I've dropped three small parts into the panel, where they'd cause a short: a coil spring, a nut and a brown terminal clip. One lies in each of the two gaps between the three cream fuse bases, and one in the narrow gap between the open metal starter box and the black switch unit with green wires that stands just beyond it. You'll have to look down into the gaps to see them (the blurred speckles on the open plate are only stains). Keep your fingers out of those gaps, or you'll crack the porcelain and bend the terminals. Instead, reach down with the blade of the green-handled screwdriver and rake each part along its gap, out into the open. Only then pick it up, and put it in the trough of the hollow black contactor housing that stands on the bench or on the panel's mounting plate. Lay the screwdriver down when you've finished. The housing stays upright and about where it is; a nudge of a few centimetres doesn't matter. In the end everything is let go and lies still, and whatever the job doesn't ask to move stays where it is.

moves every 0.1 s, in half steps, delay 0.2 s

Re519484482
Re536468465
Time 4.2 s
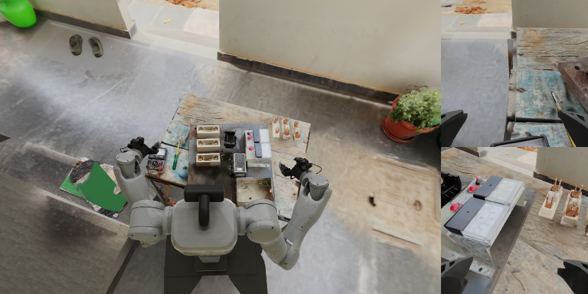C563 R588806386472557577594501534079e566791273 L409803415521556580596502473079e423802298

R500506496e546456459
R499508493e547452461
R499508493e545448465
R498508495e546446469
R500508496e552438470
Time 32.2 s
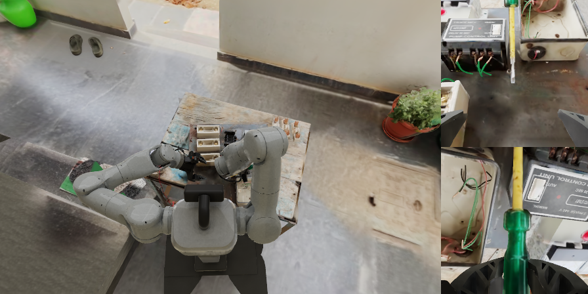C563 R537805375542587526476483596020e533675341 L482811374571570499499500400079e373746329

hold
R513488501
R523476501
R544482493509502499490
R558492486520500500490e517486481
R550508475513502499490e503498497
R534518482507502499490
R508522491
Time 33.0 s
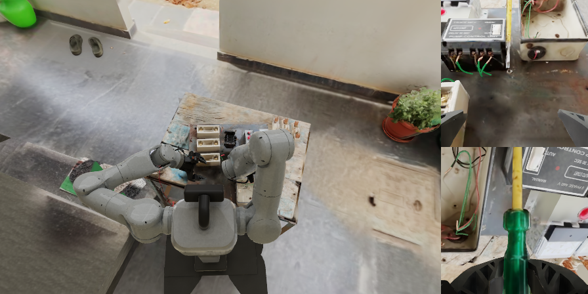C563 R547802374543583535476473593020e536673338 L482811374571570499499500400079e373746329

R495520491
R477510497
R468504498e464502502
R466502499e460500498
R467502501
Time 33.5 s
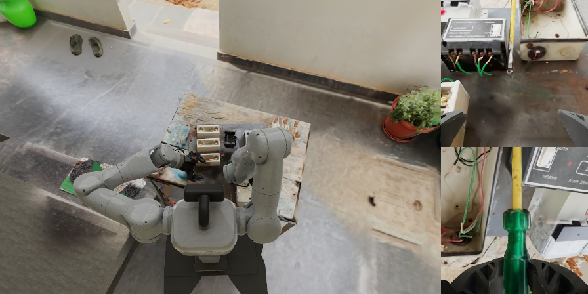C563 R544805373543583535477472593020e533675341 L482811374571570499499500400079e373746329

R467500501
R468502498
R482502497e476500496
R492502499e482500497
hold
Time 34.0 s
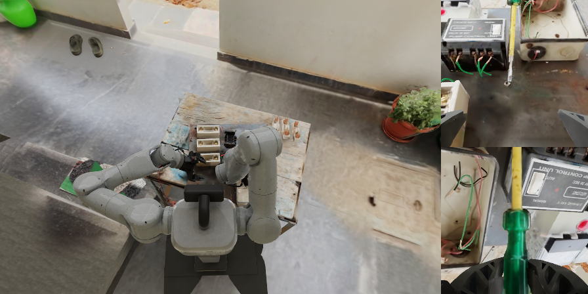C563 R537805373542583536476472593020e528676340 L482811374571570499499500400079e373746329

hold
hold
hold
R512488498 L500500500499500502460
R520476498 L500500500499500502460
R530440500 L502500501500500500460
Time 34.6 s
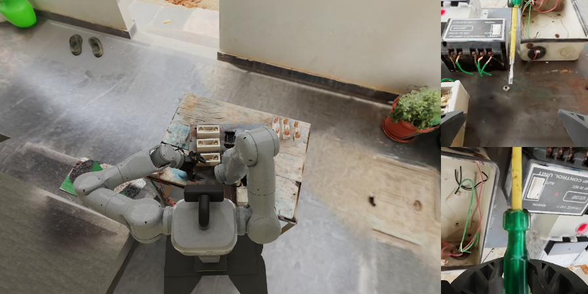C563 R538804373543583536476473593020e527673337 L482811374571570499499500400065e373746329

R535412500 L500500500500500500478
R538404512 L500500500500500500490
R540410519506504502490
R548454514511526515490
R553494507517544527490
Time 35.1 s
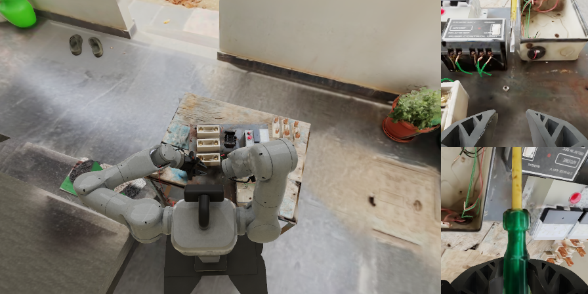C563 R547786373543583534476474594020e537665323 L482811374571570499498500400024e373747330

R555530504516556533490 L508510501498490504500
R550544510518562534490 L516518503497482507500
R544548510515554530490e586534532 L536534498494466515500
R536544507511546526490e579534523 L548548499491452520500
R541548506513552531490 L561556489489446521500
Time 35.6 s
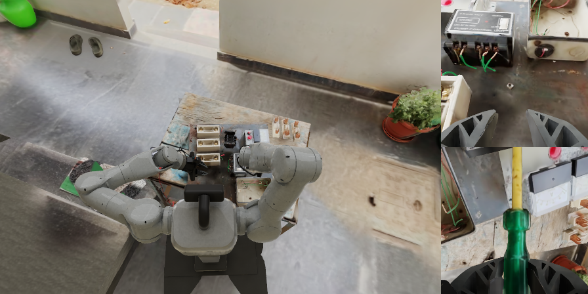C563 R559791377536588531528458587020e553666320 L485815376565575509515498401024e376751332

R547550513516558535490 L564560492489442521500
R548550509515556532490 L566562493488440523500e611622530
R541548511515552530490 L567568496486436527500e636616532
R541548511514550528490 L554562495487444525500e625586533
R544546514512550527490 L544556493488450523500e612558532
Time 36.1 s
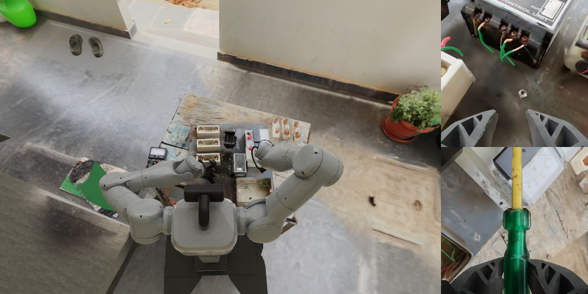C563 R569802380524592529574463556020e572676322 L498827377544586527557497418024e392769339

R549550517515554530490 L533558494491468516500e583534524
R553556518518560534490 L523556503497486507500
R554556516515556530490 L503542508498492504500
R556552517512548527490 L503524499
R553550518511542524490 L500514500e501486513
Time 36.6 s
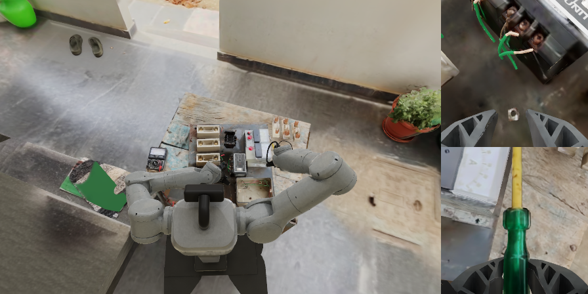C563 R581813385514593534598482509020e586688321 L505840377527591531576500435024e409778344

R551552517511542524490 L503512499e501484518
R538554507508530517490 L498506504
R529556497504520510490 L497504501
R513568486502508505490 L497504501
R509580480
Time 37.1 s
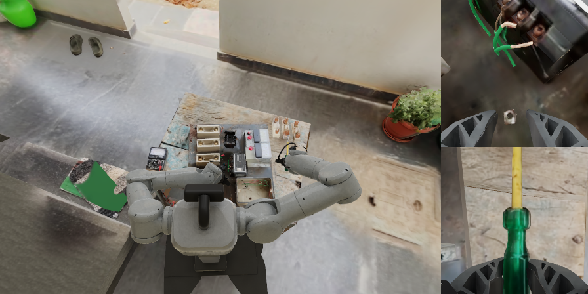C563 R592825388509592538598499479020e596702319 L505842377527591531576500435024e409777345

R500582478 Le500488511
R501578487 Le501486513
R499558493 L496502498
R499542491 L496502498
R498528495 L498502499
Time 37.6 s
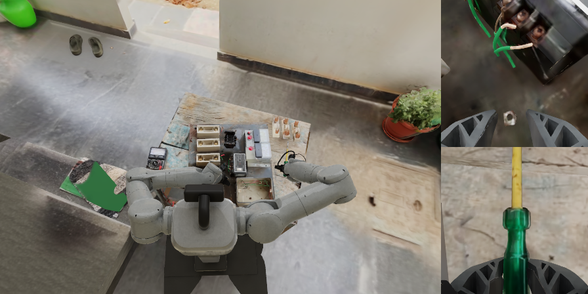C563 R593842386509592539598500478020e599714322 L505842377527591531576500435024e409776347

R499520497
R499512497
R500504500
hold
hold
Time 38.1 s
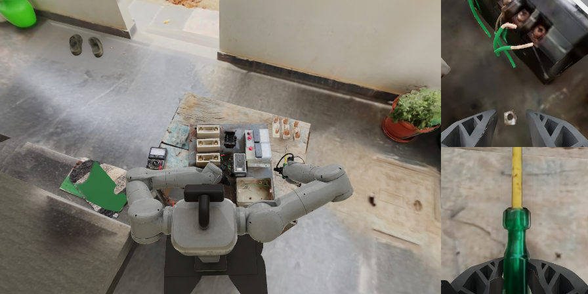C563 R593846386509592539598500478020e599717325 L505842377527591531576500435024e409775347

R499502497
R499502497
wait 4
R499502497499500502521 L496502498499500502477
R499502497499500502521 L494502498499500502477
R501500498500502500518 L498502495498502499489
L500502496498502499491
L500502496500500500491
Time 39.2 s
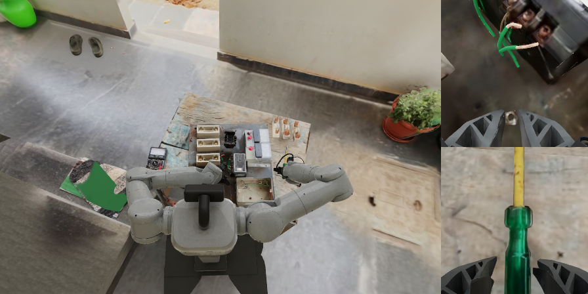C563 R593846386509592538598500478040e599717325 L504842377527591531576500435010e409775347

L500502496500500500491
L500502496
L502502496
L502502496
L502502496
L502502496
L502502496
L502502496
L502502496
L502502496
L502502496
L502502496
R500482500 L499486493
R500462500 L496468490
R499430502 L493430491502502501491
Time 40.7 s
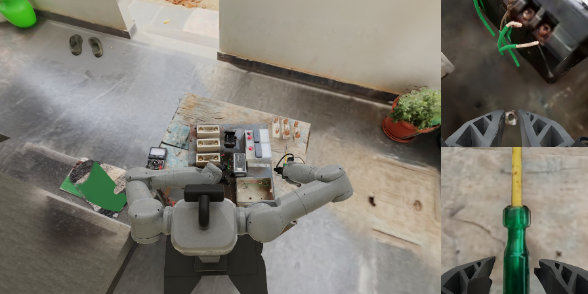C563 R593845385509592538597500477040e599715323 L504842376526591531576500435010e408774347

R499410502 L494402493
R498394504 L503408514504504500491
R499386502 L508426532506504502491e508440547
R502408501 L517454572507502505491e525434554
R504432502 L525476606508504508491
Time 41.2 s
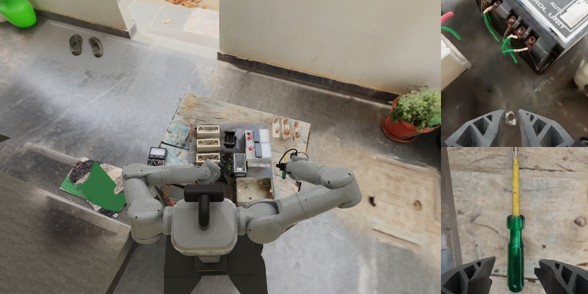C563 R592825384508592538597501477040e598703315 L502825375525592529575501433010e409769351

R501466498 L529490627505504509491
R500486500 L533490633506504507491
R501500498 L533490638506502507491e570446540
R500500500 L532492635505502509491e579440538
L526488639508504512491
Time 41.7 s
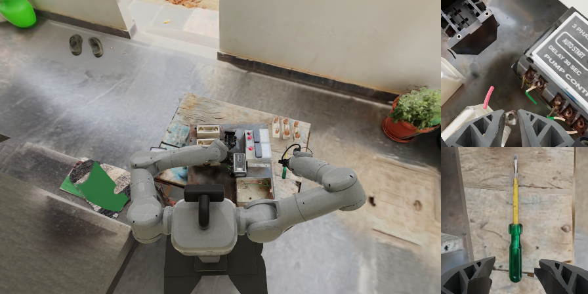C563 R593816384509592539597500477040e594694311 L509824403520593530571508430010e422758361

L528490634505504509491
L525498606504502506491
L516502585504500506491
L512524555504500506491e573470496
L509540541e567486491
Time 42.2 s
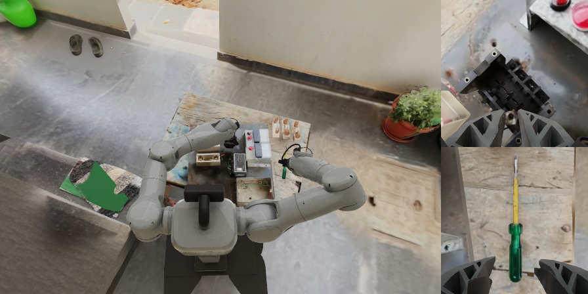C563 R593816384509592539597500477040e594694311 L516824431515594532567515427010e442748365

L501540524
L501534513
L505518504
L506504500
L506494500
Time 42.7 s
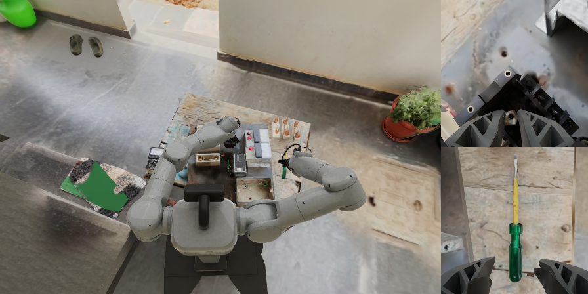C563 R593816384509592539597500478040e594694311 L516834436512593533567517428010e452747364

L508494501
L508494501
L508494501
L506496500
L504496500
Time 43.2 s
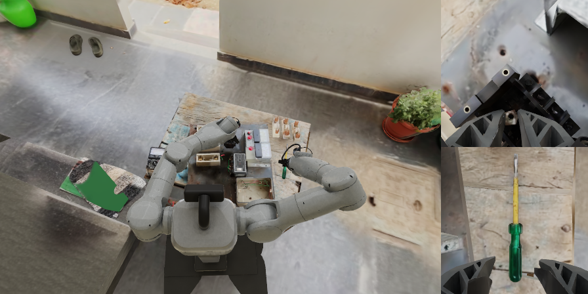C563 R593816384509592539597500478040e594694311 L516833437512593534567517428010e453748364

hold
hold
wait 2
L499500502500502500514
L500500500500502500513
L497500501499500502511
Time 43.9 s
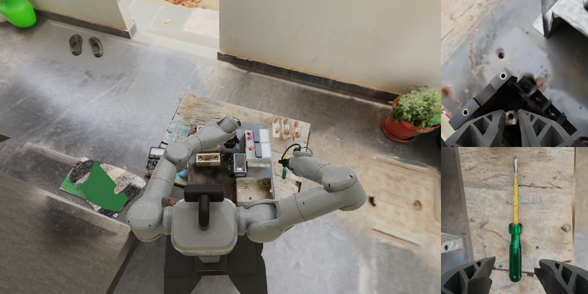C563 R593816384509592539597500478040e594694311 L517833437513593534566517427011e453747364

L500502500
hold
hold
hold
L497484497
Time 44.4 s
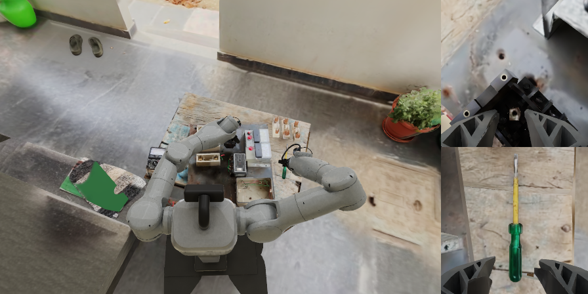C563 R593816384509592539597500478040e594694311 L517833437513593534566517427022e453747364

L496466494498502499500
L489442489499506497500
L481430483496508498500
L450448474494512498500e414444518
L422472469495514496500e395444512
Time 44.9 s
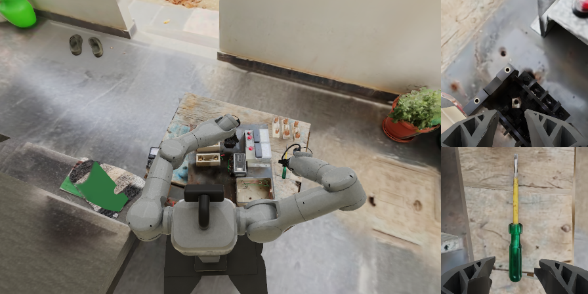C563 R593816384509592539597500478040e594694311 L514824434514594531564515425022e443742366

L385492464494516500500
L381498454492518499500
L377498452492518499500
L378500450492516499500
L381498454492516499500
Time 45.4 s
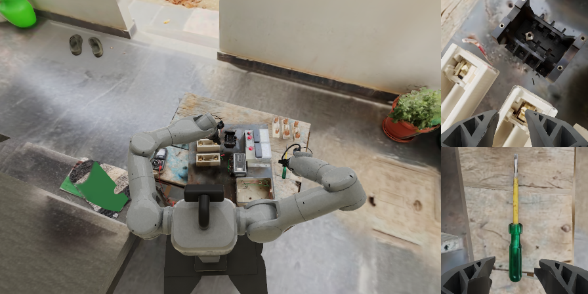C563 R593816384509592539597500478040e594694311 L488821424521595522553508415022e417731365

L381500454490516498500e414452457
L398504463492514499500e438460463
L414510472496512500500
L455530483496508500500
L479548493
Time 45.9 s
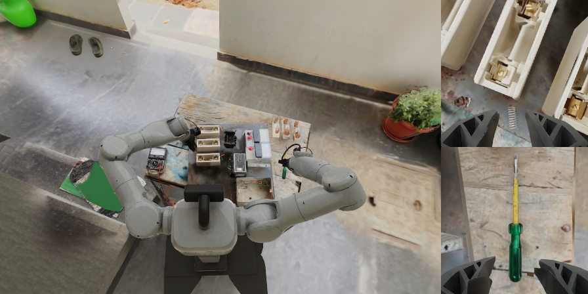C563 R593816384509592539597500478040e594694311 L462821414525596513540502409022e398724357

L498562499
L504568502
L506562502498502499500
L506554502
L501534503
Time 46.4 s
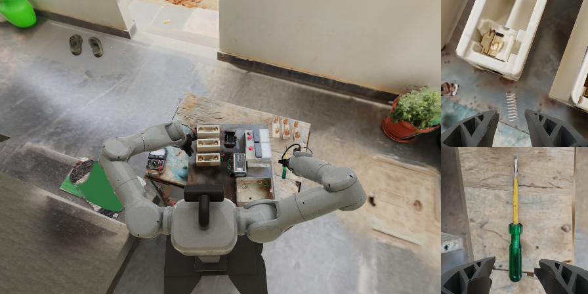C563 R593816384509592539597500478040e594694311 L461835414526596511539500408022e398728358

L500520500
L498512504
L499512502
L499508502
L499504502
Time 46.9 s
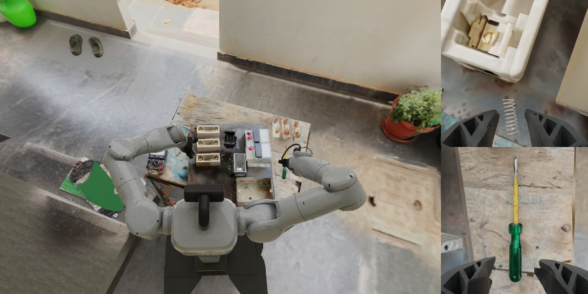C563 R593816384509592539597500478040e594694311 L461840414526596510539500408022e400732359

hold
hold
L499502502502500501478
L499500502500500500478
L500500500500500500490
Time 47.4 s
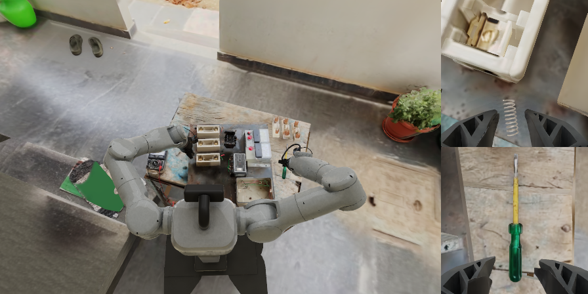C563 R593816384509592539597500478040e594694311 L461841414526596511539500408011e400732359

L500500500500500500493
L500500500500500500493
L500500500500500500493
hold
hold
